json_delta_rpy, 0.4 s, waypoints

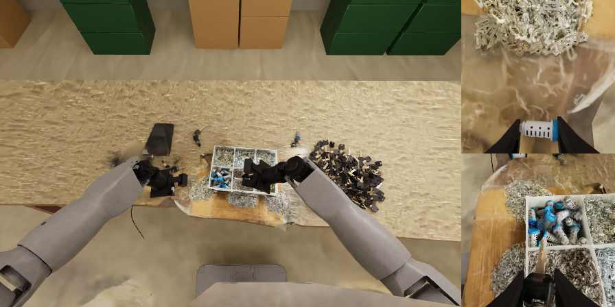R 445 8 107, 9 73 -68, 99 -14 -3, 26. L 436 291 22, 0 -26 -97, -100 -3 1, 32. Base. Head 0 63. Camera 158 58 884, 45 0 -89, 0 -100 0

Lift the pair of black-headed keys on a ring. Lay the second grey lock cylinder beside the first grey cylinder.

{"right": {"position": {"x": 0.9, "y": 46.8, "z": 2.9}, "rotation": {"roll": 1.3, "pitch": -0.5, "yaw": 4.0}, "grip": 0.00}, "left": {"position": {"x": -1.2, "y": -0.9, "z": -7.6}, "rotation": {"roll": -0.2, "pitch": 0.2, "yaw": 0.1}, "grip": 0.00}}
